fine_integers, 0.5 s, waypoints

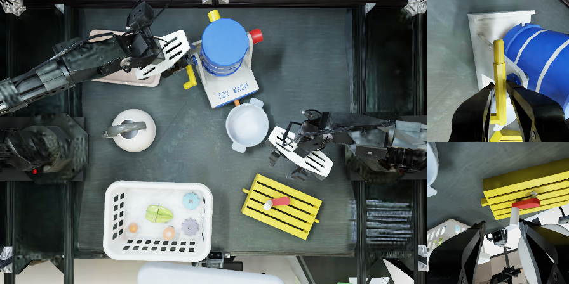R -53 -161 135, -42 16 -89, -56 -82 11, 39. L 210 75 153, 18 -46 -87, 32 -81 50, 13. Camera 8 16 870, 1 -1 -100, 0 -100 1
-5285,-16140,13459,-28817,9343,7141,3919,20973,7496,15313,25819,4884,1349,1319

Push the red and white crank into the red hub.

-12536,-16085,11768,-26751,13176,8384,4142,20980,7505,15308,25820,4885,1350,0
